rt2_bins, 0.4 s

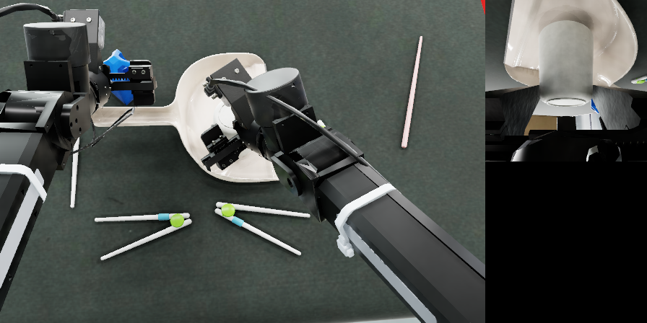R 553 10 89, 59 38 -71, -54 84 1, 62. L 624 192 112, 65 -5 -76, 7 100 0, 84. Camera 264 18 707, 33 -3 -94, -8 -100 0

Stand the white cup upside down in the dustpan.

0 128 128 122 128 128 128 135 128 128 128 128 128 128 0
